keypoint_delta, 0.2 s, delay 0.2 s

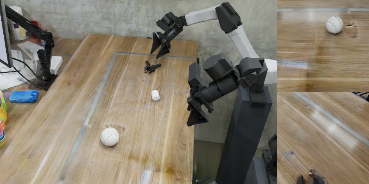R 92 819 1434, -75 49 -45, -58 -14 80, 48. L 177 669 757, -73 67 12, 16 0 99, 74. Camera 903, 0 60 80, 100 0 0

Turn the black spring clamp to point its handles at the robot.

R504520503506498492500503499 L500500500
